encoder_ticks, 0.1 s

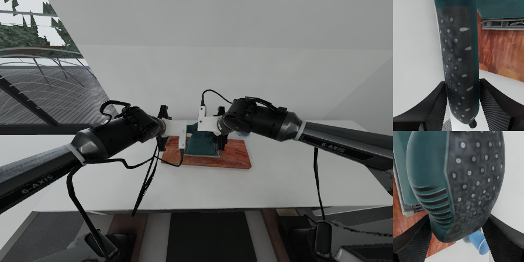R joints 47 101 -83 -26 55 -31, 351 -47 180, 54 3 -84, 84 -5 54, 61. L joints -28 81 -61 23 38 49, 357 164 190, 66 -5 -75, -75 3 -66, 37. Camera 32 55 526, 68 -3 -73, -2 -100 2
2582,3197,1108,1754,2673,1692,61,1728,2966,1355,2310,2480,2602,37

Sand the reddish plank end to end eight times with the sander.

2540,3144,1188,1758,2628,1674,24,1659,3008,1312,2391,2541,2466,0
